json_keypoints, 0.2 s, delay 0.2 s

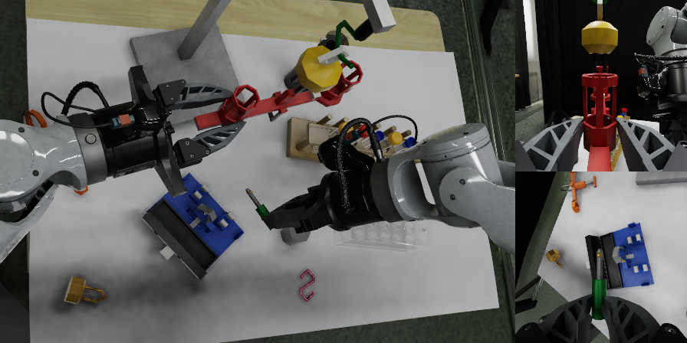R 267 -131 174, -1 54 -84, 41 -77 -50, 13. L 380 -45 269, 26 -96 0, -96 -26 0, 29. Camera 149 203 924, 22 -38 -90, -10 -93 37
{"right": {"points": [268.3, -195.9, 275.2, 260.5, -118.4, 182.5, 274.0, -143.6, 166.1]}, "left": {"points": [348.8, 71.1, 269.7, 356.8, -51.1, 269.4, 404.1, -38.2, 269.5]}}

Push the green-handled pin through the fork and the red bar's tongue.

{"right": {"points": [297.7, -235.3, 365.3, 306.4, -139.5, 292.9, 310.3, -152.8, 278.5]}, "left": {"points": [348.7, 71.1, 269.7, 370.6, -47.3, 269.4, 390.4, -41.9, 269.4]}}
